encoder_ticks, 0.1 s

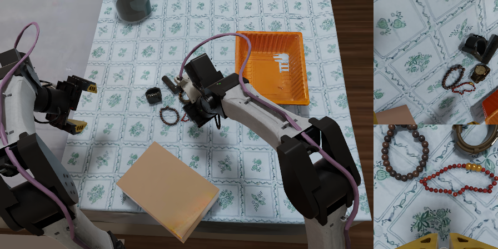R joints 35 119 91 -37 -4 -6, 398 64 86, 31 31 -90, 67 -74 -3, 7. L joints 30 105 88 -64 31 -39, 366 341 158, 37 -38 -85, 82 -31 49, 80. Camera -29 20 842, 46 8 -89, 6 -100 -6
2444,3399,3087,1625,1999,1984,7,2387,3242,3050,1315,2399,1610,80

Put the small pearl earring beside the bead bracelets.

2506,3369,3081,1641,2072,2094,3,2387,3242,3050,1315,2399,1610,80
